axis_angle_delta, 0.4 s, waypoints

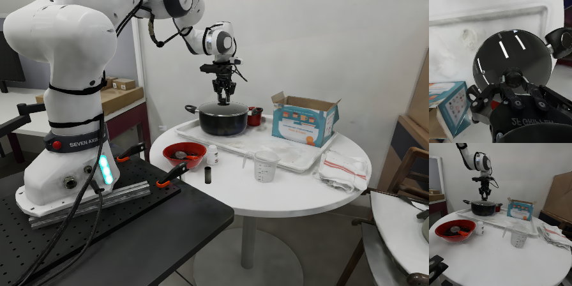R 746 194 154, 0 0 -100, 4 100 0, 47. Camera -217 -611 482, 68 61 -40, 67 -74 0

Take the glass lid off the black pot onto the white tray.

position: -0.1 0.0 0.4; rotation: -0.44 0.89 0.13 0.1; gripper: 0.6
